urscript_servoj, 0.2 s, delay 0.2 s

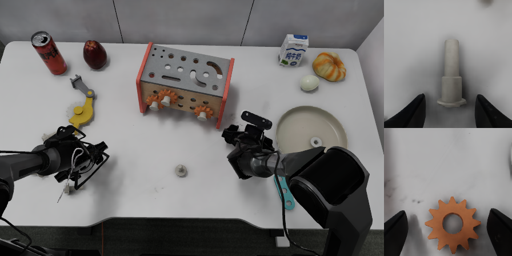R joints 40 117 -46 89 -36 -37, 363 -185 20, 64 -24 -73, -37 -93 -2, 72. L joints -19 97 -33 34 26 -93, 253 273 20, 20 17 -97, 68 -73 1, 44. Camera -2 -5 851, 41 -1 -91, 3 -100 3
servoj([0.6999, 2.0406, -0.8091, 1.5585, -0.6360, -0.6487]) # right
rq_move(71) # right
servoj([-0.3401, 1.6873, -0.5744, 0.5996, 0.4473, -1.6163]) # left
rq_move(144) # left

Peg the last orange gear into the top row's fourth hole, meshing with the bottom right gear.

servoj([0.6941, 2.0515, -0.8068, 1.5484, -0.6379, -0.6409]) # right
rq_move(70) # right
servoj([-0.3386, 1.6930, -0.5796, 0.5957, 0.4473, -1.6113]) # left
rq_move(143) # left
